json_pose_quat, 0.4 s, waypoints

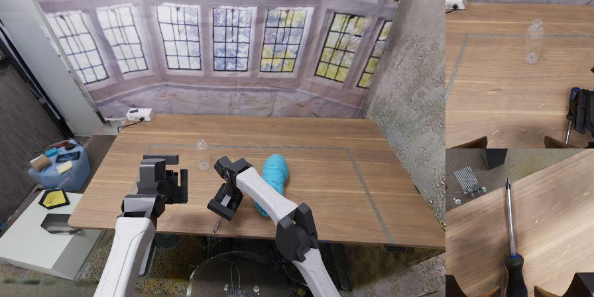R 422 75 46, -5 25 -97, 41 89 21, 43. L 336 255 222, 76 1 -65, 1 -100 0, 74. Camera -46 61 842, 69 5 -72, 5 -100 -2
{"right": {"position": [0.422, 0.075, 0.046], "rotation": [0.052, -0.204, -0.970, -0.117], "gripper": 0.043}, "left": {"position": [0.336, 0.255, 0.222], "rotation": [0.002, -0.909, -0.007, -0.418], "gripper": 0.074}}

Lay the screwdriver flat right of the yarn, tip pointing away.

{"right": {"position": [0.416, 0.081, 0.014], "rotation": [0.066, -0.207, -0.971, -0.102], "gripper": 0.044}}
